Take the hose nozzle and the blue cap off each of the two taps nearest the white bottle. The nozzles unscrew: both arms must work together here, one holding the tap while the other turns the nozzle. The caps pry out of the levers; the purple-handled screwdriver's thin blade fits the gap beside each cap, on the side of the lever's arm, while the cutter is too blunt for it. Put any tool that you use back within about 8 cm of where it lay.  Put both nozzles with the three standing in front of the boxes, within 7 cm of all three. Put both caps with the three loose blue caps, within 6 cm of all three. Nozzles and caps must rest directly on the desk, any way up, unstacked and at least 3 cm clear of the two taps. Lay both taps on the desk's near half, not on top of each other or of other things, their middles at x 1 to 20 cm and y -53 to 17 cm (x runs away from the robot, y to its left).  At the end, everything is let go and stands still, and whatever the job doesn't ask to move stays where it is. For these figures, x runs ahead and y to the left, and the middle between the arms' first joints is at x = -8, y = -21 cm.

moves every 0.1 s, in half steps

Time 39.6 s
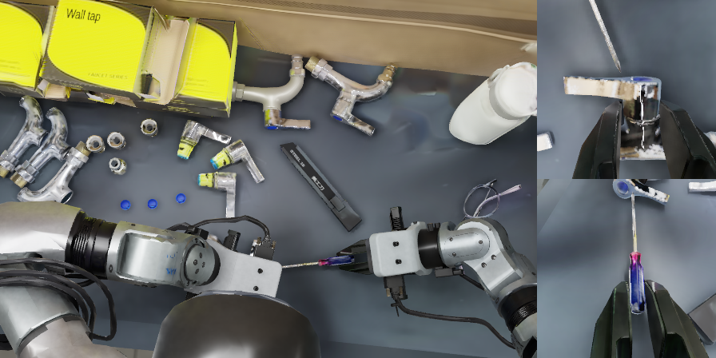C582 R523730263414550488487501599010e573678232 L490730257533594489473499404024e437676266

R496504492
R498504492
R498504492
R498504494
R498502496
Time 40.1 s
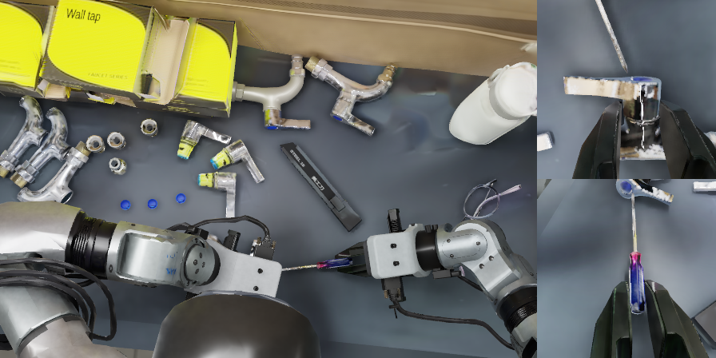C582 R523731262414550487487502599010e573678232 L490730257533594489473499404024e437676266

hold
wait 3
R498498502
R496498502
R492498502
R490496502
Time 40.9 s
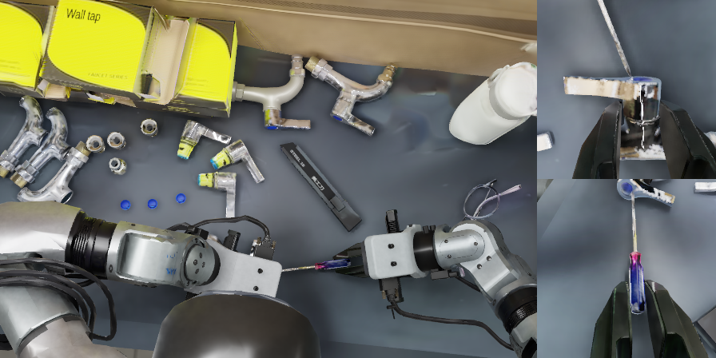C582 R522731262414550487487503599010e573678232 L490730257533594489473499404024e437676266

R488496501
R488498501
R492498500
R496498502
R496496502
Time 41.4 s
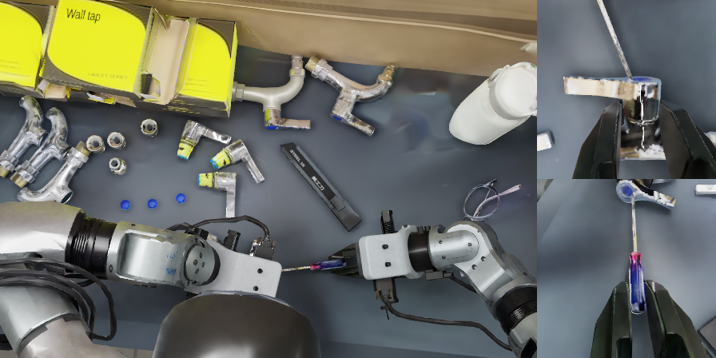C582 R521731262415550487487503599010e573678233 L490730257533594489473499404024e437676266

R496496502
R496496502
R496496502
R496496502
R496496502
R498498500
hold
R496498508500490502491
R495498516500482502491
R495498520500478502491
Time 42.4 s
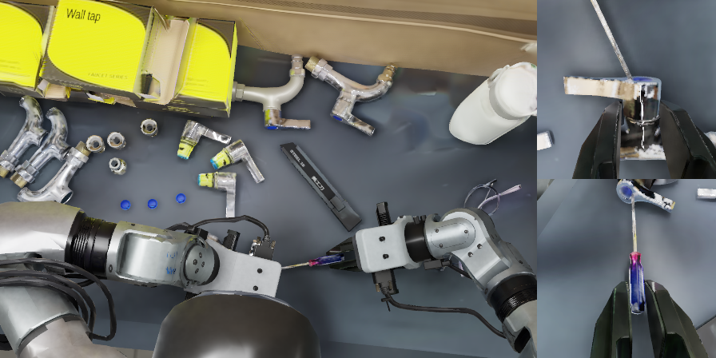C582 R520730264416551481479503598010e571679236 L490730257533594489473498404024e437676266

R495500518498478502491
R493498518498478502491
R493498520498478502491
R495498512498486502491
R494498510498488502491
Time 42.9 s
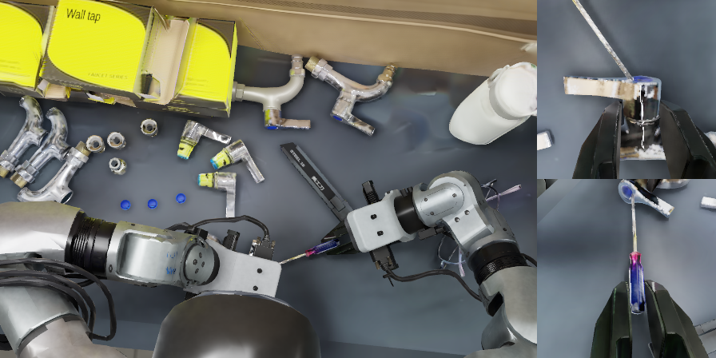C582 R519730267420551467464503593010e565682244 L490730257533594489473498404024e437676266

R492498510500488502491
R493498512500486502491
R491498512500486502491
R489498513498486502491
R489498513498486502491e468498535
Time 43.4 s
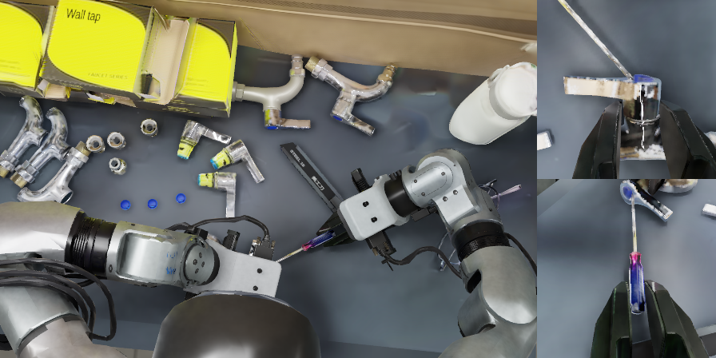C582 R518730270424551459454503589010e561684249 L490730257533594489473498404024e437676266

R492498508498492502491e479496525
R496500502
hold
R496500502
R496500502
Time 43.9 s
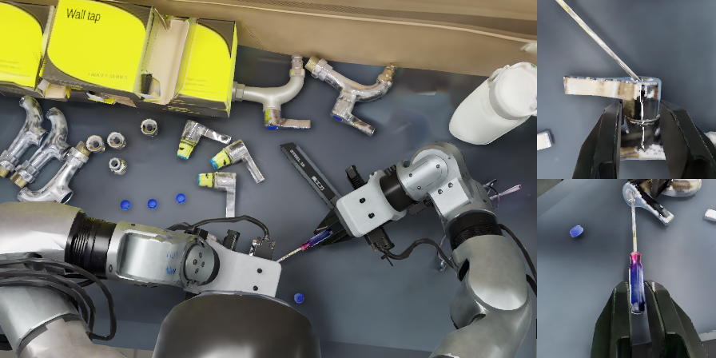C582 R517730270426550455450503586010e558683251 L490730257533594489473498404024e437676266

R498500504
R498498506
R498498506
R498498504
R498498504
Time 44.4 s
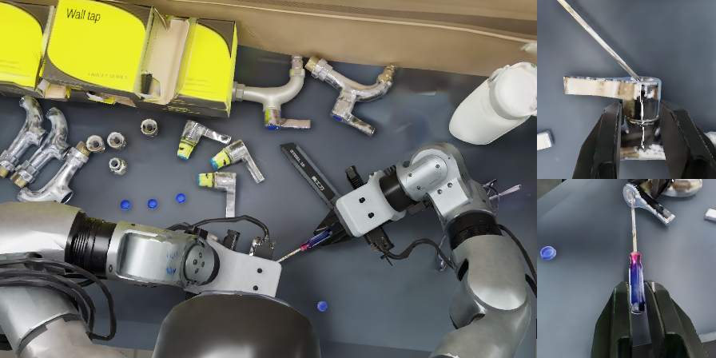C582 R517730270426550455450504587010e558683252 L490730257533594489473499404024e437676266

R498498504
R498498504
R498498504
R515498511
R529498519
R527482527502514502491
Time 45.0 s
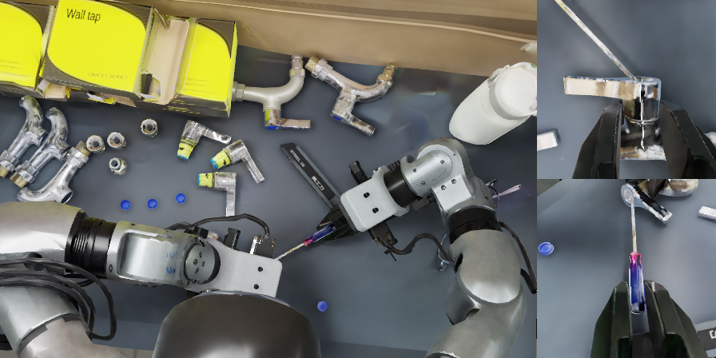C582 R519729272425549456451503587010e557682253 L491730258534594491474501404024e437676266

R519466531502524500491 L498500496
R499464526500536502491 L496500492
R490478504494532498491 L496500500
R482490497494534498491 L488476501
R482498495494536498491 L482452503
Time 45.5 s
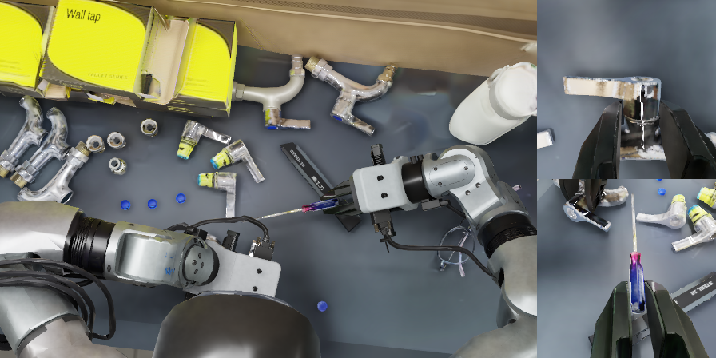C582 R517722280414548485482499598010e566673250 L490728257533594489473499404024e436674265

R486504491494532498491 L458456504
R490506490494526498491e519478483 L436478501
R492508490496522496491e513482487 L428492503
R494508492496524498491 L432496501502506496490e441440431
R492506492496524498491 L432498499502508496490
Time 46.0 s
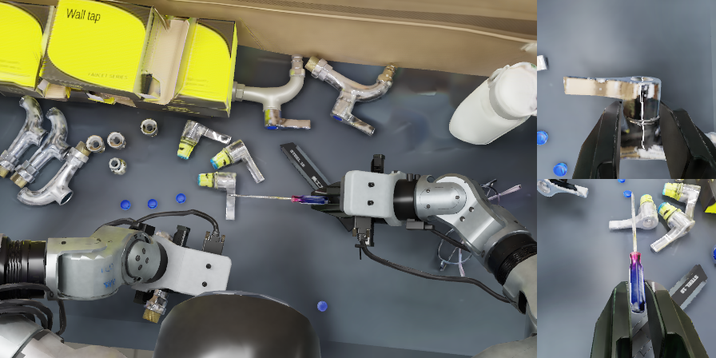C582 R514722282412548506507500600010e571669246 L474724258532594490475498403024e423662254

R492506492496524498491 L430500499502508498490
R492506490496524498491 L430502499500508498490
R492508490496524500491 L424502501502506498490
R492506492496522500491 L424502501
R490506492496522500491 L422500501
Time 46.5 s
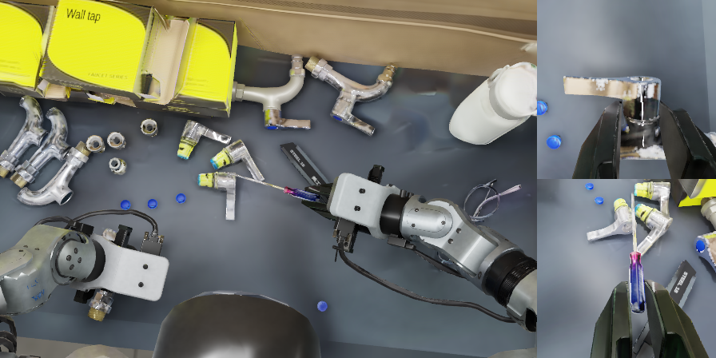C582 R512722284416547526530500595010e572668243 L458724258533594490473499404024e418652239

R490506492496524498491 L420500502500506500490
R490506490496524498491 L418500500
R490504492498526500491 L416508500
R488504495498530500491 L414514500
R490504492498522500491 L430514499
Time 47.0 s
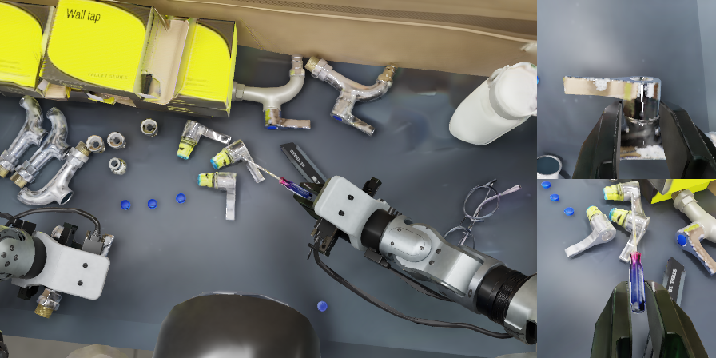C582 R510722285425547546552500585010e573669242 L441725259534594489471499404024e418649235

R486504493498524500491 L460518498
R484502497498530502491 L482524497
R480502497498536502491 L488524499
R480498499500538502491 L486520499
R480498499500538502491 L488514499
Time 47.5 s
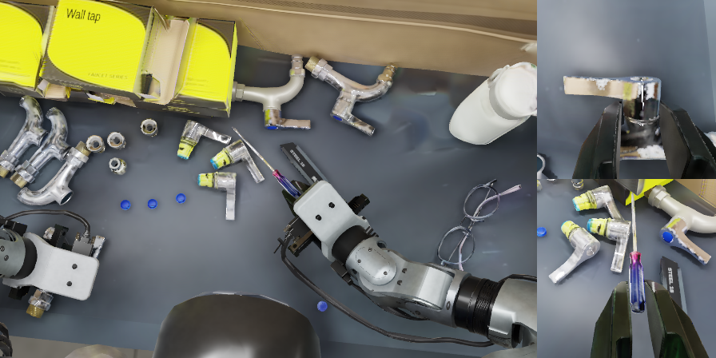C582 R507723287441547566575501566010e570674243 L439729258534593488470499405024e418651237

R480498501500538502491 L488510499
R480504505500538502491 L488506499
R482508505502540502491e462562496 L488504499
R488522507502528502491e467556487 L490504496
R494528510504516500491 L492502496
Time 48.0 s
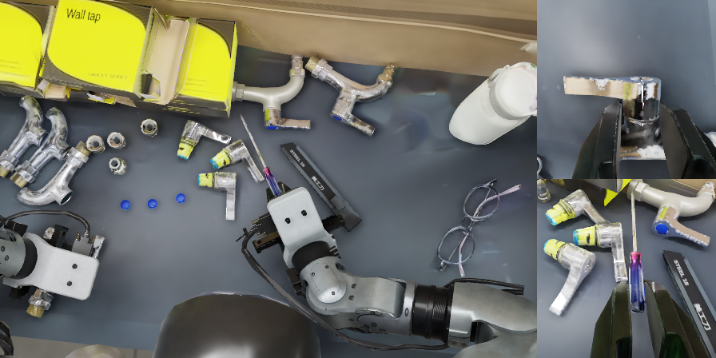C582 R503726288463549579591502542010e563685244 L438730258534593488470499405024e418652237

R497526514506506500491 L492502496
R494514506 L492502498
R494512502504498504491 L492502500
R490512500504496504491 L494500500
R488514499504494504491
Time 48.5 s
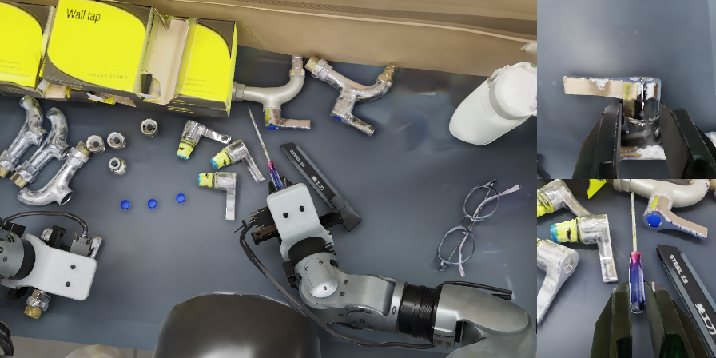C582 R504730290467548582593501537010e561689243 L437730258533594488470499404024e418652237

R488512497504492504491
R488512495502492504491
R488512495502492504491
R488512495502492504491
R488508495502492502491
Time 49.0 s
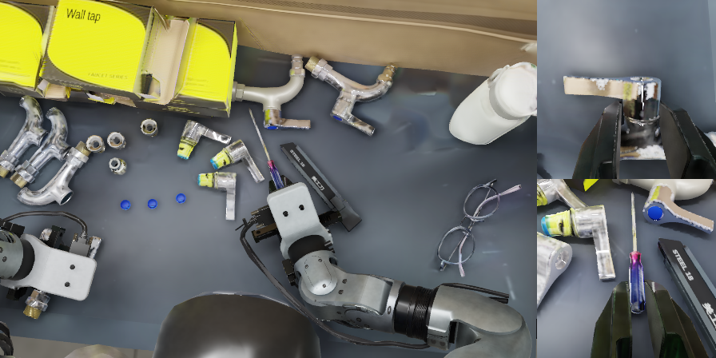C582 R504733291467548582593500537010e560690242 L437730258533594489471499404024e418652237

R488502493502492504491
R488500491502492504491
R488500491502492504491
R488498493502492502491
R488500491502492502491
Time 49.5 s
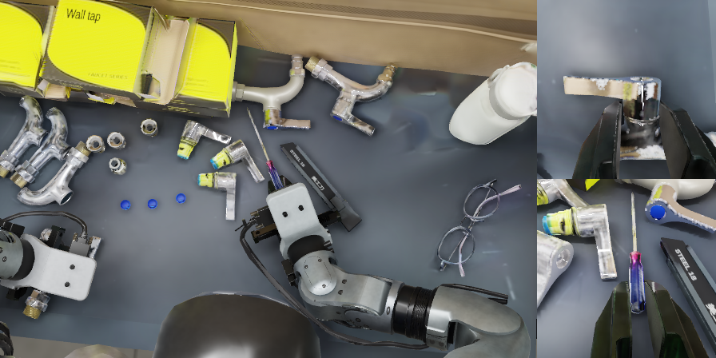C582 R503734291466547582592501538010e559690242 L437730258533594489471499404024e418652237

R490500492502494502491
R492498494
R496498498
hold
hold
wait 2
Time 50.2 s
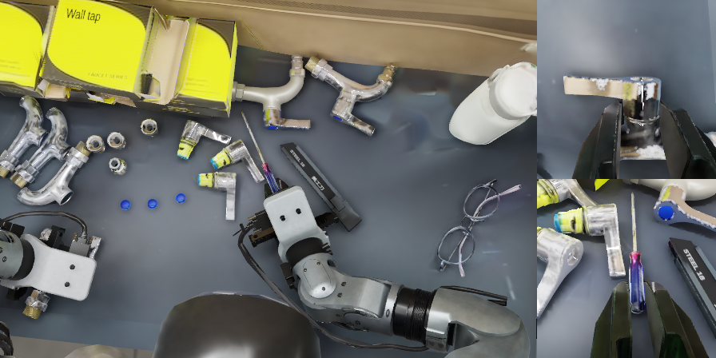C582 R502734290464546581592501540010e559690242 L437730258533594489471499404024e418652237

R500500500500500500514 L500500500500502498514
R500500500500500500511 L500500500500502498511
R500500500500500500508 L500500500500502500509
hold
hold
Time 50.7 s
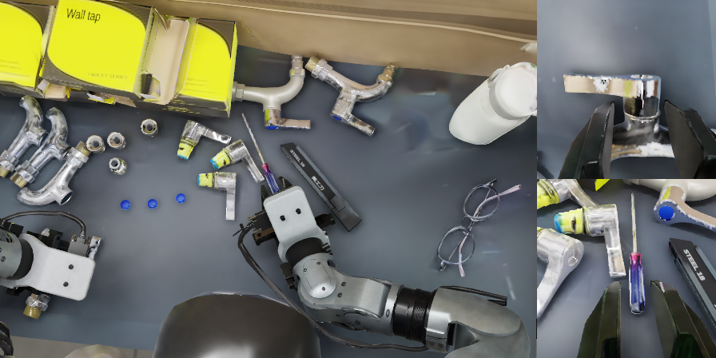C582 R502733290464546581592501540020e560690242 L437730258533594489470499405034e418651236

hold
R502468496 L504466500
R506436490 L504432500
R512434499492510500500 L534434499500502496500
R516448509488518501500 L570458495497506488500
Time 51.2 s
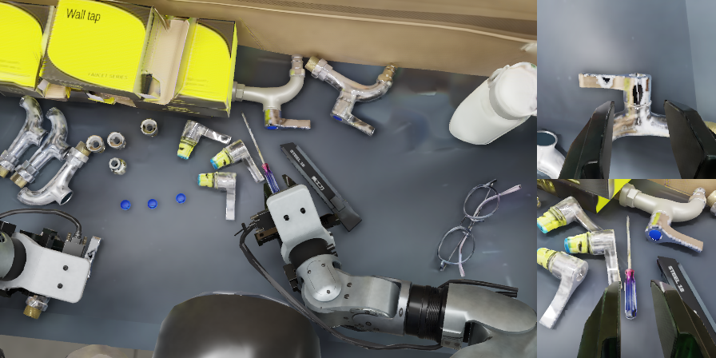C582 R503724290466547581593502538020e562686243 L439722258533594488469499405034e419647232

R519466515486520501500 L578478493495508488500
R525484521486522501500 L576488493498506490500
R525496527484524501500 L580496492498506492500
R527502533484526499500 L588500492496508490500
R521502525488520499500 L560498495498504494500
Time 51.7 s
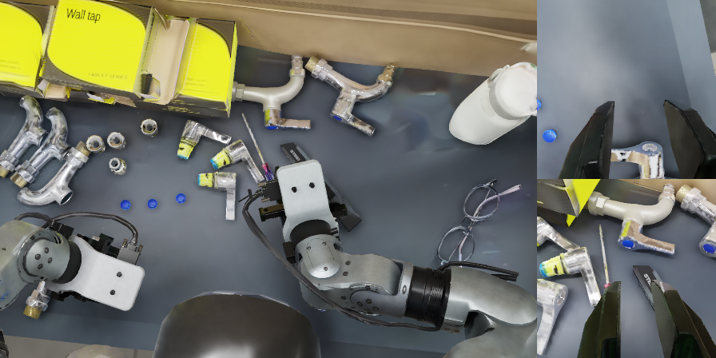C582 R507722294478555580597506522020e561684247 L456720255538591482462498407034e418649235

R523502525488520499500 L558498495498504494500
R525500527488522499500 L568498495498504492500
R529500533486526499500 L584500492498506490500
R521500523490520500500 L556498494498504494500
R523502525488520501500 L556498492498504496500
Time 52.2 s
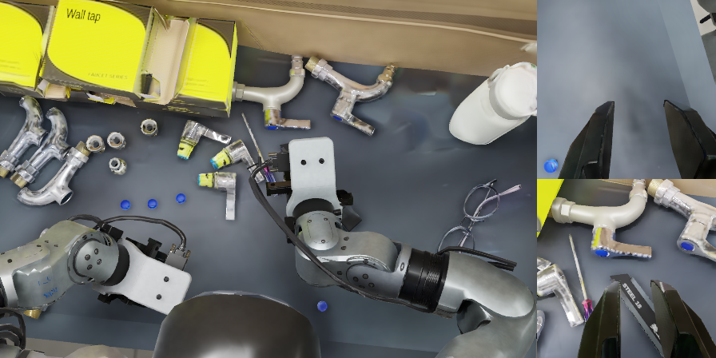C582 R512722299490563577600507507020e560684250 L469721254542588479458498409034e419655244

R525500529488522501500 L566498493498504494500
R528500535484528499500 L584500488496508490500
R521500525488520499500 L552500494
R523500525488520501500e486506507 L554500494498502496500
R527498527488522501500e484508507 L566498495500504494500
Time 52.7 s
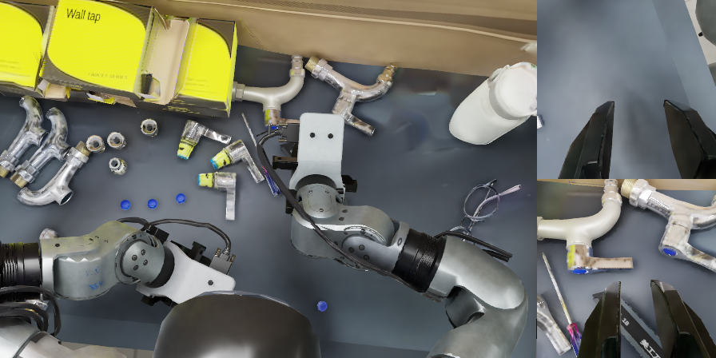C582 R516723303501570572599507492020e557683252 L484721252545585474454498411034e424663255

R529498533486528501500 L582498488498508492500
R525498525490520498500 L550498498
R523496525490520500500 L550500500498502496500
R525496527488522501500 L564498499500504494500
R525496531486526501500e471504515 L578498495498508490500
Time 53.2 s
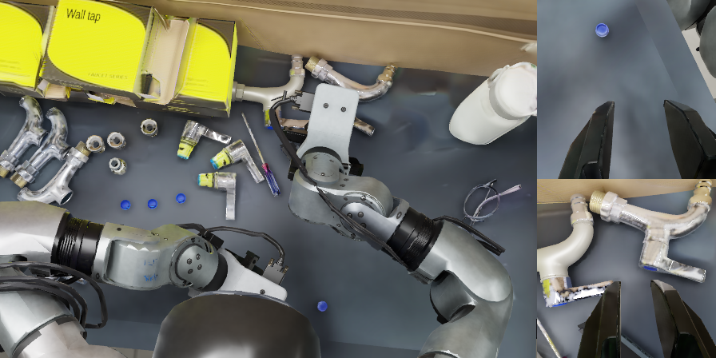C582 R520724309512576564597505476020e553683255 L499722249548582469449498414034e435672266

R521498523488520501500e472512507 L552498502
R521498521490518500500 L544498504500502496500
R527494523494516498500 L544496502502502496500
R519496519494514498500 L544494500502504494500
R513496515494512500500 L534494503e531498515
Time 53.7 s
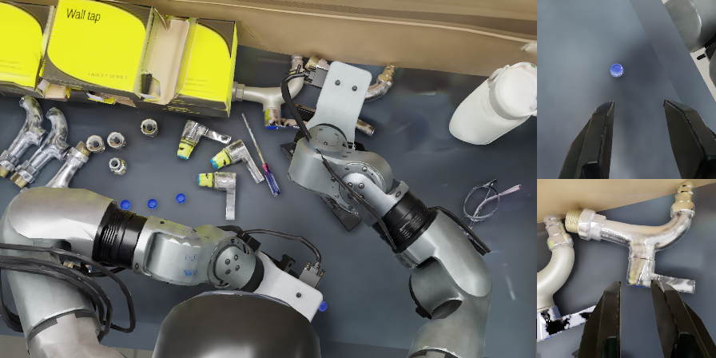C582 R524724312520580557593503464020e549684257 L508722248549580467447498415034e445676270

R509496512494510500500e478508503 L530494503502502496500e527496513
R509494512496508500500e478512501 L526496499
R511492512498506500500 L522496497498502496500
R517492513498508498500 L520494499
R508494510498506500500 L520494499500504496500
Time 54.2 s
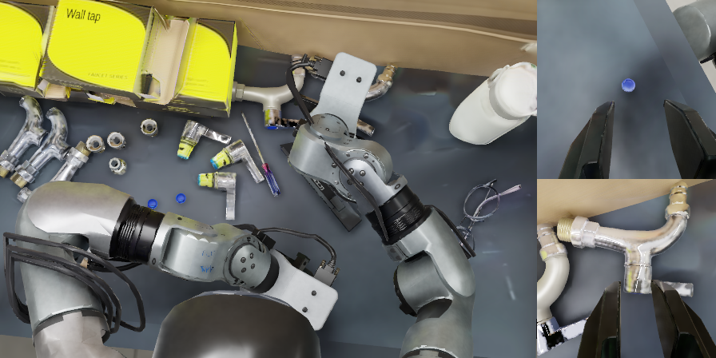C582 R525725314522582553591502459020e545686257 L513723248550580466446498416034e449677272

R506494510 L520494497500504496500
R504492508498504500500e484504503 L518492499502504496500
R502492508e484504503 L514492501
R504492506 L510492502
R508494504 L506492502
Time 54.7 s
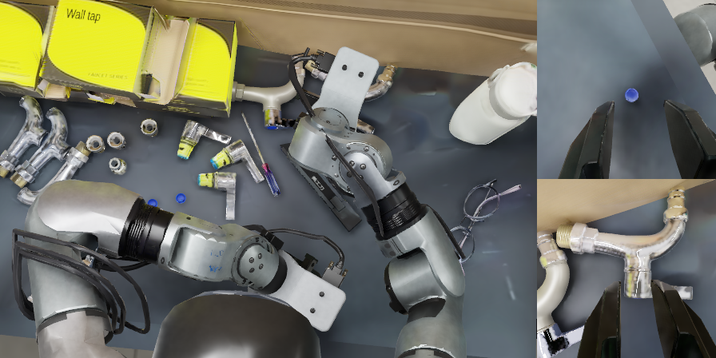C582 R525724314523582552590502457020e543686257 L515723248551579466446498416034e451677272

R502496502 L506492500
R502496502 L506492500
R500496502 L506492502
R500496502 L504492500
R500496502 L504494500
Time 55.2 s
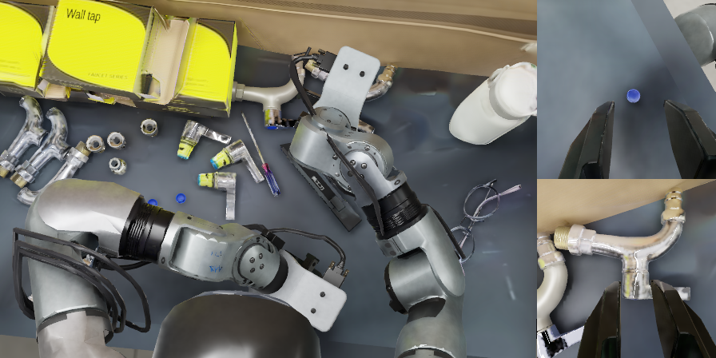C582 R526724315523582552590501457020e543686257 L515722248551579466445499416034e451677272

L504496500
hold
hold
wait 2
R504514506492502504519 L506516498500500500494
R506526510484504509519 L510528496500500500494
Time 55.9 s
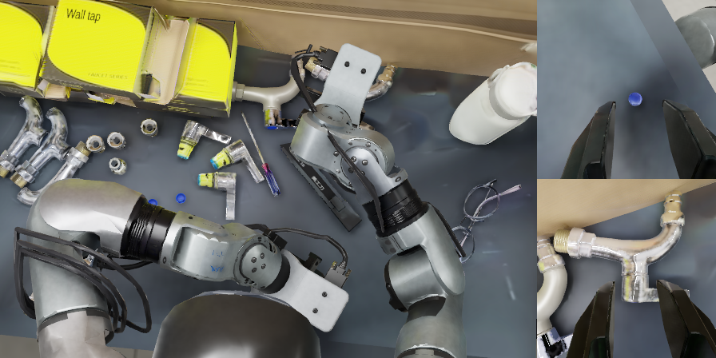C582 R527725316523583550590501456032e543685258 L516723248551579466445500417030e452678272

R508534510480506511510 L510538496
R506534504482504509500 L508534498
R504522500488502507500 L502522500
R500518500494500504500 L500518498
R496516500e484508499 L498518498
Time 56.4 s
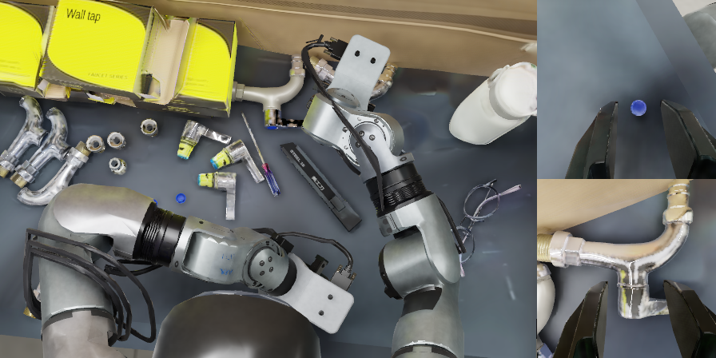C582 R528729317520589541589502454038e541682261 L518728248551579466445500417029e454681271

R500518502e482508499 L498520498
R502518502 L498520496
R510518502498502498500 L498520496
R502518500 L498520498
R500514500 L498514496
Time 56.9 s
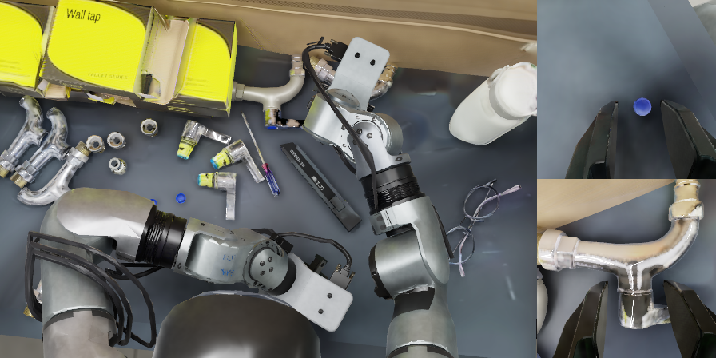C582 R528733317519590540588502453038e539683261 L518731248552579467445500416029e454682270

R500506502 L496508496
L496506496
L498504494
L498504494
L496504496
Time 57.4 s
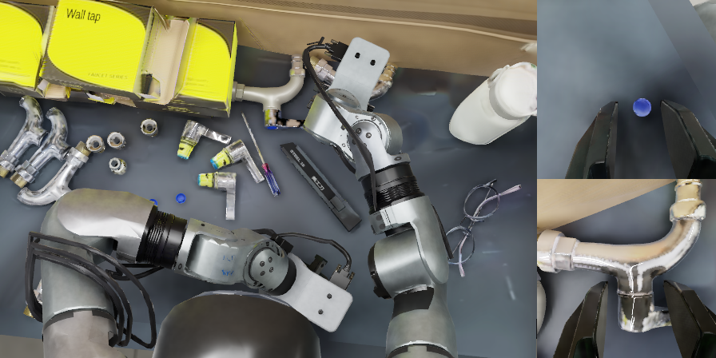C582 R528733317519590540588502453038e539683261 L518731248551579466445500416029e454682270

L496504496
L498502498
hold
hold
R498500500500500500463 L500500498500500500471
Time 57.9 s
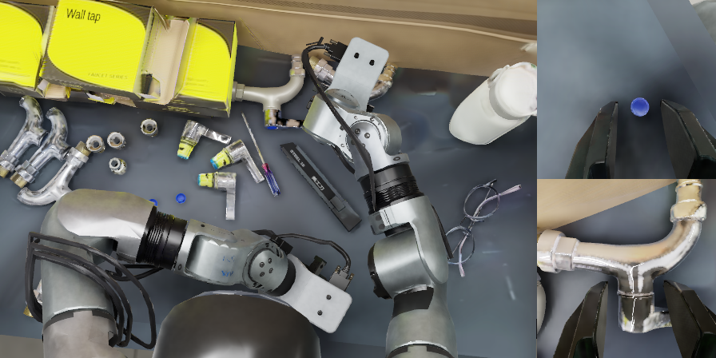C582 R528733317519589540589502454031e539683261 L517732248551579466445500416022e454682270

R498500500500500500463 L500500498500500500471
R500500500500500500477 L500500500500500500486
R500500498500500500477 L500500500500500500490
R500500498500500500477 L500500500500500500490
L500500500500500500490
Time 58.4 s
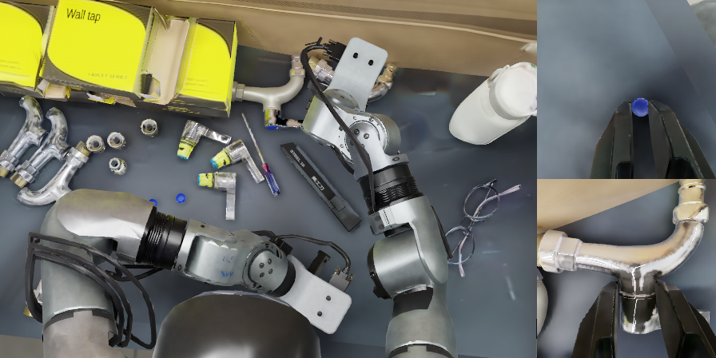C582 R528733317519589541589502454024e539683261 L517732247551579466445500417011e453682270

R500476498 L498462502
R500452498502500498490 L496424504
R495440486510494498490 L475426517498498498490
R495442476516486497490 L451454532498494500490
R493446472520484497490 L444474539498494498490
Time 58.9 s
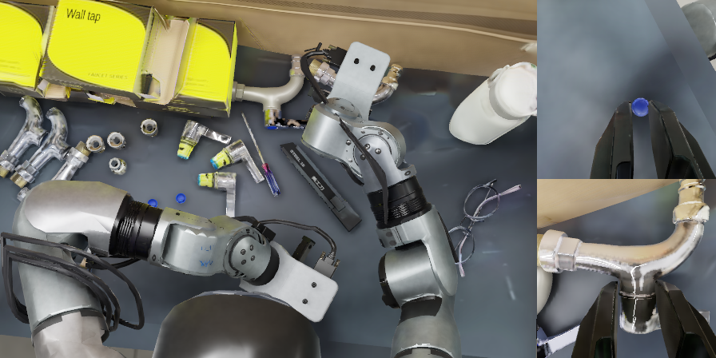C582 R528725314521587545591500458024e542686258 L511722252551580467447499415011e447675271

R487456481516478499490 L448480538
R487472485512474501490 L446488546500498496490
R493484484508470504490e513516481 L442494549
R493490488504478504490e503514486 L461498532
R494490490504480504490 L459500532502498498490
